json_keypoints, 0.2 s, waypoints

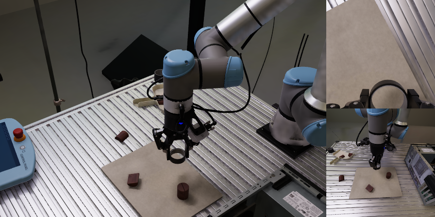R 405 -96 84, 0 0 -100, -87 49 0, 47. Camera 931 535 891, -47 -63 -62, -80 60 0
{"arm": {"points": [405.3, -96.3, 204.5, 434.6, -112.3, 84.4, 376.0, -79.8, 84.5]}}

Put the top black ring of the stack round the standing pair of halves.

{"arm": {"points": [458.7, -4.7, 207.5, 469.7, -12.7, 87.5, 448.0, 3.7, 87.5]}}
